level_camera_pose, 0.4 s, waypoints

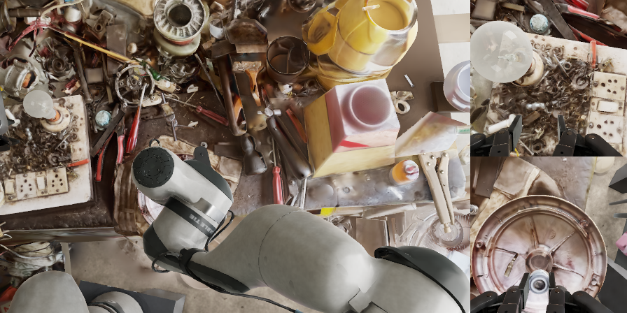R -136 1127 157, -1 100 1, 24 2 -97, 26. L -512 1084 293, 23 97 6, 31 -2 -95, 47. Camera 1212, 0 98 21, 100 0 0
R466782289499600501524502403026 L372771323523597506531498405047

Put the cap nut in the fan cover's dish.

R463784290500600500524500403000 L372772326521598507530500405047
